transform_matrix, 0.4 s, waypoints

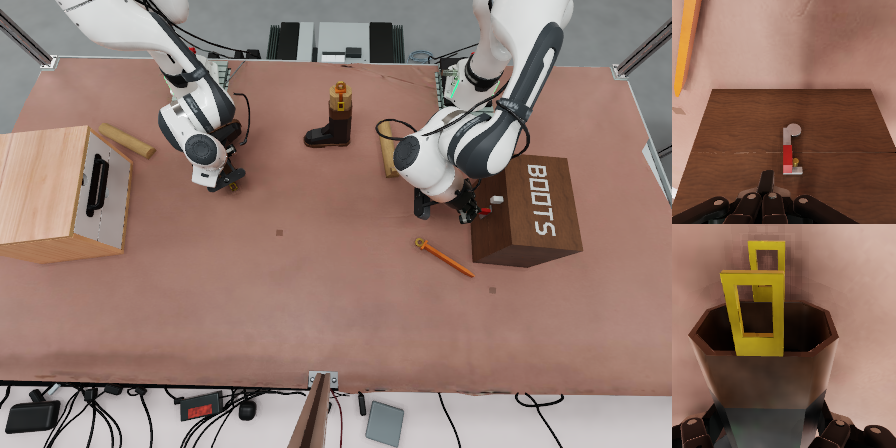R 304 -386 43, -42 -28 -86, 54 -84 0, 75. L 529 415 177, 6 71 -71, -100 8 0, 0. Camera 836 32 936, -32 -1 -95, -2 100 0
right matrix: 0.723 0.545 -0.424 0.304 0.468 -0.839 -0.279 -0.386 -0.507 0.003 -0.862 0.043; gripper: 0.075
left matrix: -0.059 -0.996 0.061 0.529 -0.703 0.085 0.706 0.415 -0.708 -0.002 -0.706 0.177; gripper: 0.000

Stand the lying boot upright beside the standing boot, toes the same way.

right matrix: 0.656 0.658 -0.371 0.342 0.627 -0.748 -0.217 -0.357 -0.421 -0.090 -0.903 0.100; gripper: 0.036
left matrix: -0.143 -0.978 0.149 0.547 -0.687 0.207 0.697 0.391 -0.713 -0.003 -0.701 0.194
